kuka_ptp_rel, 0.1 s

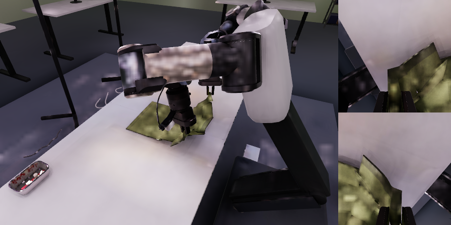R joints -56 -74 66 -140 -64 70 59, 160 -164 139, -13 17 -98, -92 -40 6, 12. L joints -94 65 -100 -131 82 68 -67, 156 167 139, -28 7 -96, 88 -38 -28, 12. Camera -84 792 755, 36 -70 -61, -89 -46 0

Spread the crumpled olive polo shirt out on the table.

R: PTP_REL {A1 0.54, A2 0.56, A3 0.49, A4 0.03, A5 1.06, A6 0.58, A7 1.60}
R: GRIP(8.5)
L: PTP_REL {A1 2.08, A2 0.25, A3 0.76, A4 -0.78, A5 -2.17, A6 0.43, A7 -1.88}
L: GRIP(7.7)
